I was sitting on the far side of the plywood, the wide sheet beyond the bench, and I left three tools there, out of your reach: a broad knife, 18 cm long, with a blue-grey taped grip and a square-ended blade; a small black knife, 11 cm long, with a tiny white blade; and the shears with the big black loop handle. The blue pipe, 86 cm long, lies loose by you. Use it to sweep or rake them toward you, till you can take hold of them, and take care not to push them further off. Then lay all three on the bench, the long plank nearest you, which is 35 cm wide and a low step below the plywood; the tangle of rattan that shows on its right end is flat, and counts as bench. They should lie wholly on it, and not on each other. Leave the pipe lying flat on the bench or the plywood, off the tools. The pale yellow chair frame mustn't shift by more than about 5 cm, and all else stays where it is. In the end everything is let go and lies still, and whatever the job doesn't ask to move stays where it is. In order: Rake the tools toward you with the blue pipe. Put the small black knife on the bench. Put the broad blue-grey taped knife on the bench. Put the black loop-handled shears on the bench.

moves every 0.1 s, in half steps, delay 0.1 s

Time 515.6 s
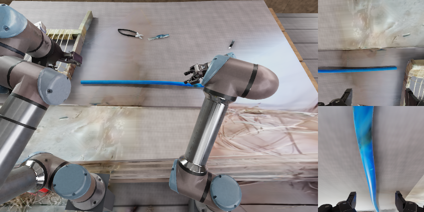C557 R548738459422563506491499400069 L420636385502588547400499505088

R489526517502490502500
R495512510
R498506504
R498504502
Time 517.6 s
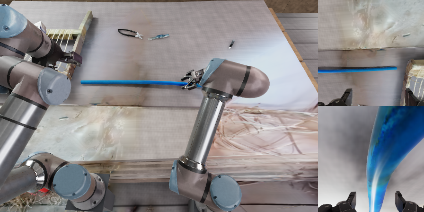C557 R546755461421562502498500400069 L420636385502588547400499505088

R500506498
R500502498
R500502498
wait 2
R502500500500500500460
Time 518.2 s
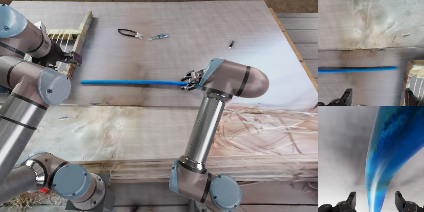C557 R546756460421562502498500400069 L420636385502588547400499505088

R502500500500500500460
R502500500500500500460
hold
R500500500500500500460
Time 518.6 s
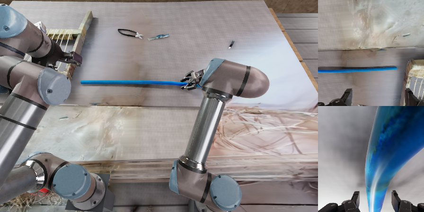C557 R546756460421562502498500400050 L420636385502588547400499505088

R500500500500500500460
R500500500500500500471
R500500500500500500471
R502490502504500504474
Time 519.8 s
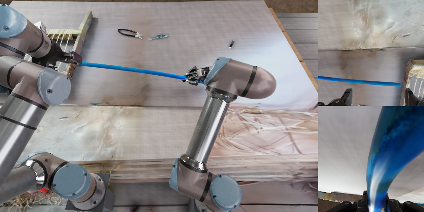C557 R548741463411545511495514401026 L420636385502588547400499505088

R507456511511502511490
R504474506508502507490
R502482504
R502488504
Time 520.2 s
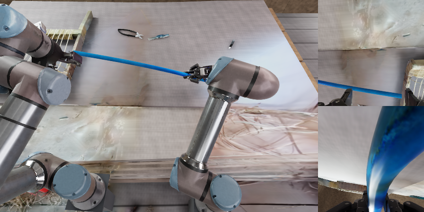C557 R549735464409539514493518402026 L420636385502588547400499505088

R502490502
R500494502
R500496502
hold
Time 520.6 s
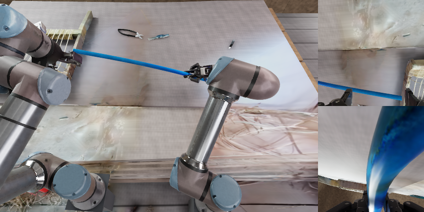C557 R549734464409538515492520402026 L420636385502588547400499505088

hold
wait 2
R511502513498504498490
R522502526498508496490
R554502560496520494490
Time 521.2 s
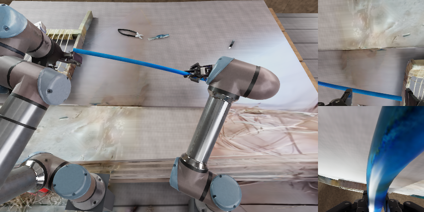C557 R549734465409538515492520402026 L420636385502588547400499505088

R584504592497532492490
R608506619495542492490
R625504639495548492490
R636504649495552490490
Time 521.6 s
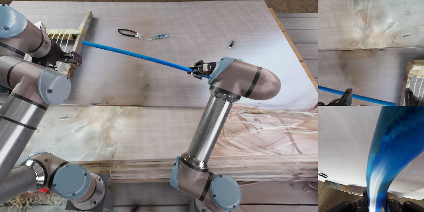C557 R558734474412541525481519404026 L420636385502588547400499505088

R642502654495554490490
R644502656495556490490
R646504658495556490490
R646504658495556490490
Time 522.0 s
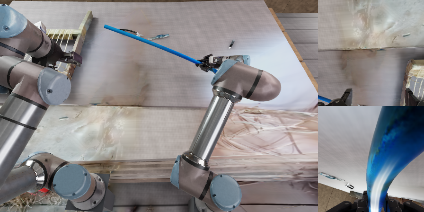C557 R574734493422546542461518409026 L420636385502588547400499505088

R646504658495556490490
R644506654495556490490
R642508652495556488490
R622524628493548487490
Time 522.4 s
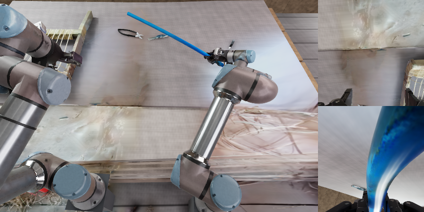C557 R591734512436551558442518420026 L420636385502588547400499505088

R601538607491542485490
R569562573489530485490
R543578545485520483490
R522584524485512485490
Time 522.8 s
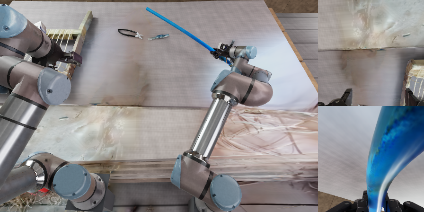C557 R604738525450556566430519431026 L420636385502588547400499505088

R511586511485508485490
R516572493489502489490
R527558480491496491490
R547538459494488494490
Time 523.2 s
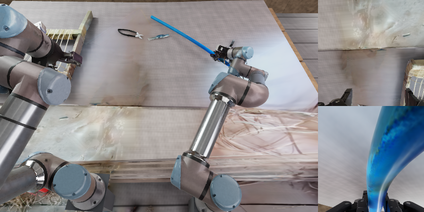C557 R607747527456563564428519433026 L420636385502588547400499505088

R568524442496484496490
R579516429496480498490
R583502425498476498490
R579498423498476498490
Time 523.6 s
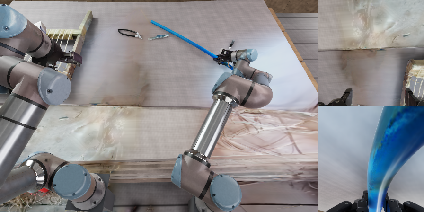C557 R614750521454565560433519428026 L420636385502588547400499505088

R575496421498474498490
R569496422498474498490
R563496424500474500490
R557496426500474500490
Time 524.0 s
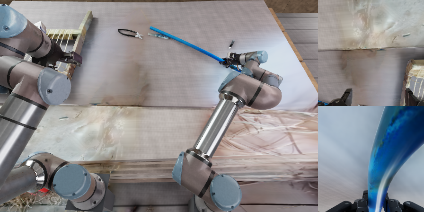C557 R623750512449566555441519421026 L420636385502588547400499505088

R551498427500474500490
R543498429500474500490
R537498430500476498490
R529498432500476498490
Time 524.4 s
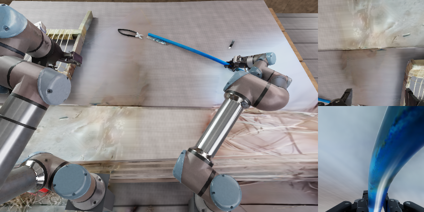C557 R629750503443566549450519415026 L420636385502588547400499505088

R522498433500476498490
R516498435498476498490
R510500437498476500490
R504500438498474500490
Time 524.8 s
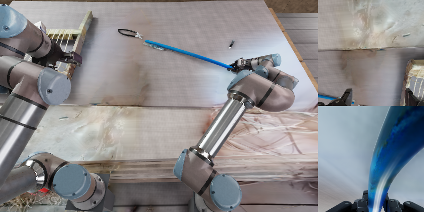C557 R632750496439567543459519411026 L420636385502588547400499505088

R498502440500474500490
R492502441500474500490
R488500443500476498490
R480502443500476498490
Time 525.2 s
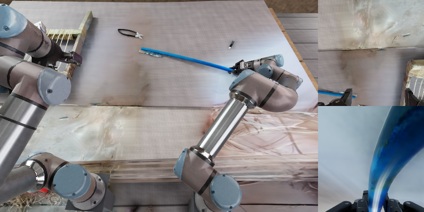C557 R632750489435567536469519407026 L420636385502588547400499505088

R476502444500476498490
R468502446500476500490
R463502447500476500490
R457504449500476500490
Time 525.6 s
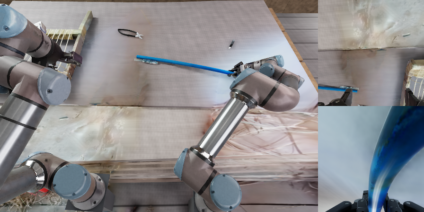C557 R629750482432567529478519404026 L420636385502588547400499505088

R451504451500476500490
R443504452500476500490
R439504454498476500490
R433504455498476500490
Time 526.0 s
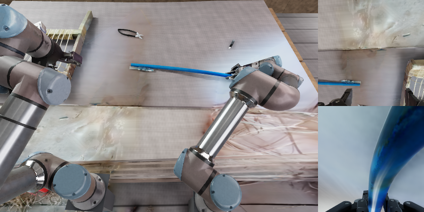C557 R624750476429567522488519403026 L420636385502588547400499505088

R429504457500476498490
R432504461500478498490
R438504464500480498490
R452504473500484500490
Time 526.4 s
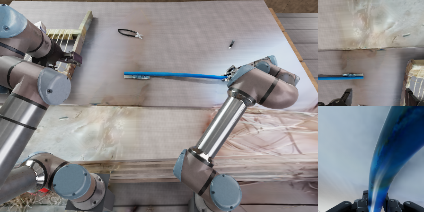C557 R616750471428567515497519402026 L420636385502588547400499505088

R461504479500488500490
R475502486500492500490
R485502491
R492500493
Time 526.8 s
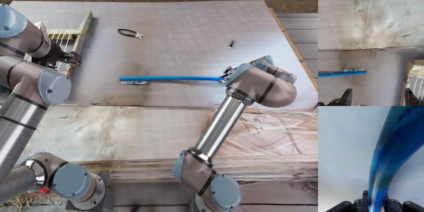C557 R611751469427567512502519402026 L420636385502588547400499505088

R496500496
hold
hold
hold
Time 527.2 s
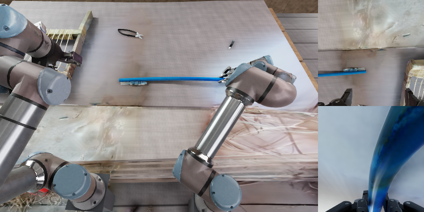C557 R610751468427567511503519402026 L420636385502588547400499505088

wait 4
R496492506500502502490
R493484512500502504490
R482462527499506510490
R475440544501510514490
R460430559501516516490
R449426571501520516490
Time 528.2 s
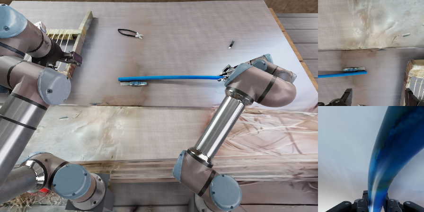C557 R608747471425565512501519402026 L420636385502588547400499505088

R434436586501528514490
R421444597501534512490
R409462608501542508490
R396476613502548506490
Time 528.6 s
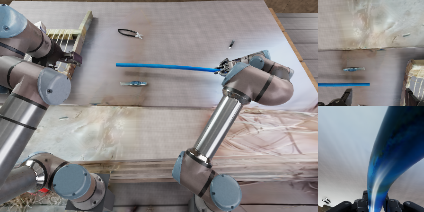C557 R601739480423561521489519402026 L420636385502588547400499505088

R388486619502552504490
R384490621502554504490
R382492620502556504490
R380494620502556504490
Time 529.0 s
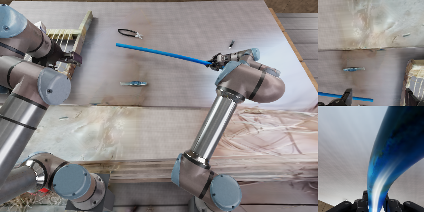C557 R588737495429560536469519407026 L420636385502588547400499505088

R380500618502556504490
R380500618500556502490
R393510607500552500490
R403518600498548498490
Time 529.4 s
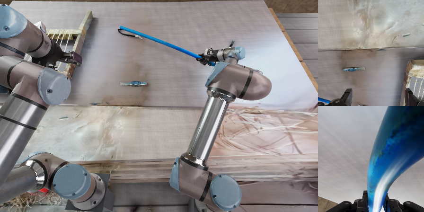C557 R574737509439560552448519417026 L420636385502588547400499505088

R429542573494536494490
R451562551491528489490
R472576530489518487490
R485582517489512487490
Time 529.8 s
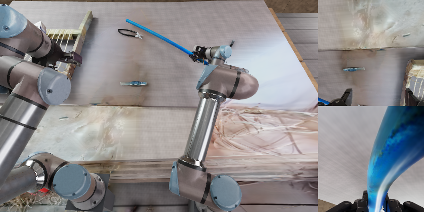C557 R565741519450562560435519426026 L420636385502588547400499505088

R493576508489506489490
R498568502491502489490
R501552492492494493490
R501538484494486494490
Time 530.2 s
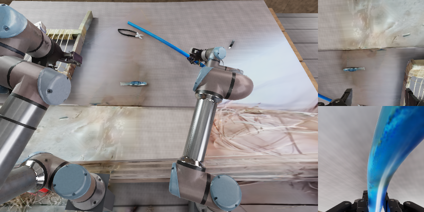C557 R563750520455567559434519428026 L420636385502588547400499505088

R501524478496478496490
R502516474498474498490
R504508472498472500490
R502502470500472500490
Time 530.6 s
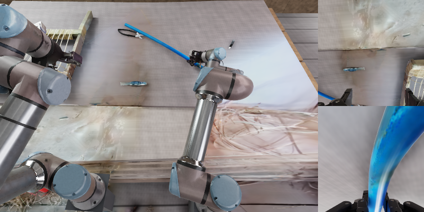C557 R563754518452570554440519422026 L420636385502588547400499505088

R504498472500470500490
R502496472500470500490
R504496470500470500490
R504496472500470498490
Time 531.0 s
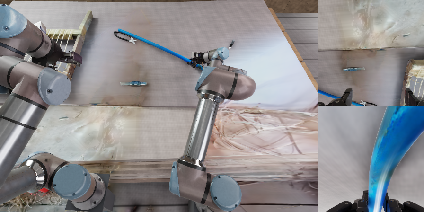C557 R563754514446570547450519415026 L420636385502588547400499505088

R504494472500470498490
R504496472500470498490
R504496472500470500490
R504496472500470500490
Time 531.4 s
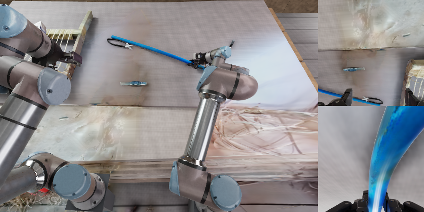C557 R564754510441571540462519410026 L420636385502588547400499505088

R504496472500470500490
R504494472500472500490
R504494472500472500490
R504494472500472500490
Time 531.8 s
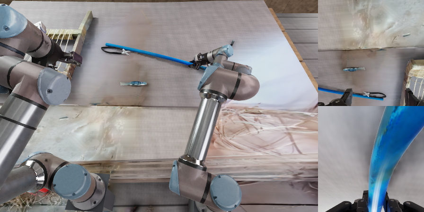C557 R564754507437571532473519405026 L420636385502588547400499505088

R504494472500472500490
R504496472502470500490
R504496474502472498490
R504498474502472498490
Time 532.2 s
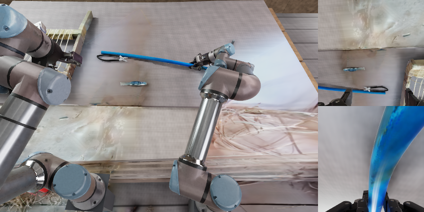C557 R564754503434571524485519403026 L420636385502588547400499505088

R503500478500478498490
R503502482500482500490
R503504488498488500490
R503504492500494500490
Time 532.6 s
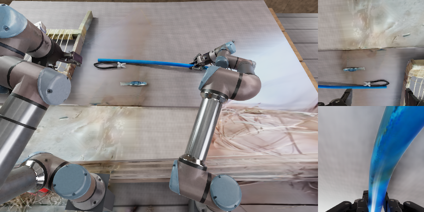C557 R564753501432571518495519402026 L420636385502588547400499505088

R502504496
R502504498
R502504498
R502504498
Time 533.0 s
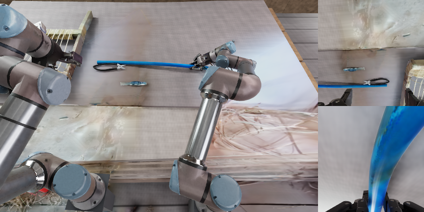C557 R564753500432571516497519402026 L420636385502588547400499505088

hold
hold
hold
hold
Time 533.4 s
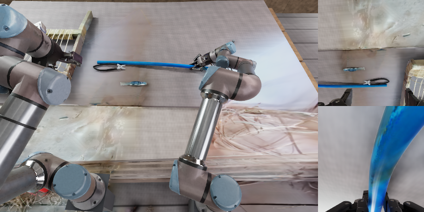C557 R565753500432571516497519402026 L420636385502588547400499505088

hold
R500498504
R500498506500504502490
R507492509500512502490
R513486511500518504490
R540464499499522508490
R565436488501526512490
R596418472503528514490
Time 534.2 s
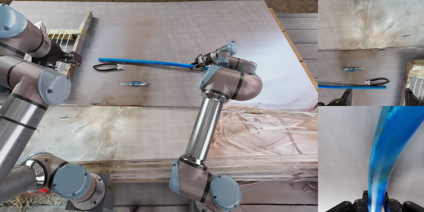C557 R567752500432570520490519402026 L420636385502588547400499505088

R619410460503532516490
R642418445503536512490
R659430434503540510490
R676446422504544506490
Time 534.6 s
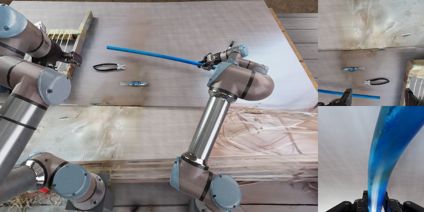C557 R580743496431566530476519405026 L420636385502588547400499505088

R688460412504548504490
R697470407502550502490
R701476401502552502490
R703480399502552502490
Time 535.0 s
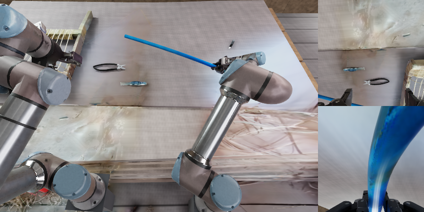C557 R603738486437564544458519411026 L420636385502588547400499505088

R705480399502554500490
R705482399502554500490
R705482399502554500490
R707482398502554500490
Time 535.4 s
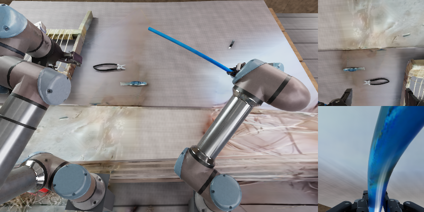C557 R627736474448564557439519423026 L420636385502588547400499505088

R707482398500552500490
R707482398500552500490
R707482398500552500490
R707482398500554500490
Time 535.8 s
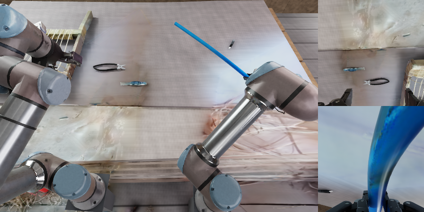C557 R652735462462563567424519438026 L420636385502588547400499505088

R707484398502554500490
R707484398502554500490
R707484396502554500490
R693492405498550498490
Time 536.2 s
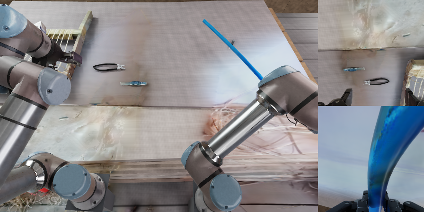C557 R677733449478563574412519457026 L420636385502588547400499505088

R676504412496546498490
R635530431490536497490
R600550451486526495490
R560568470482518495490
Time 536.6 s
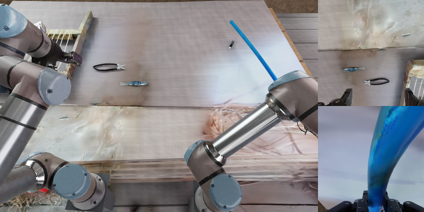C557 R698733439493565576405519475026 L420636385502588547400499505088

R535578482480512495490
R519574491482506497490
R508568497484502497490
R500550496488494497490
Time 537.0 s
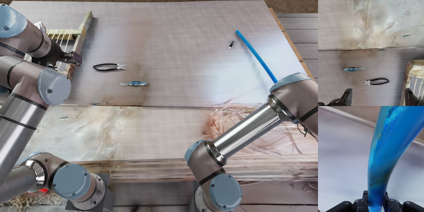C557 R704742436498570571404519479026 L420636385502588547400499505088

R496536494492486497490
R493522491494478498490
R491512489496474498490
R491506487498470500490
